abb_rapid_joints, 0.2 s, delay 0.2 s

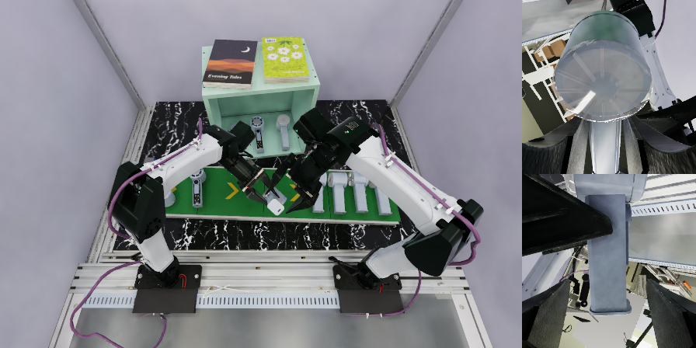R joints 38 87 89 -78 -30 74, 153 -32 267, -14 52 -84, -57 -74 -36, 68. L joints -35 102 82 -65 57 -66, 173 -14 219, -44 -71 -55, 60 -69 41, 30. Camera -117 8 853, 51 1 -86, 1 -100 -1
T_ROB_R: MoveAbsJ [38.4,86.6,89.4,-78.5,-29.8,74.2], vmax, fine, tool0;
T_ROB_R: g_MoveTo 67.6;
T_ROB_L: MoveAbsJ [-35.4,102.4,81.6,-64.6,56.9,-66.4], vmax, fine, tool0;
T_ROB_L: g_MoveTo 29.6;

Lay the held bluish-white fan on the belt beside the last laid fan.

T_ROB_R: MoveAbsJ [43.0,84.1,84.6,-71.2,-27.3,80.5], vmax, fine, tool0;
T_ROB_R: g_MoveTo 68.2;
T_ROB_L: MoveAbsJ [-35.4,102.7,81.8,-64.8,56.5,-66.2], vmax, fine, tool0;
T_ROB_L: g_MoveTo 0.0;
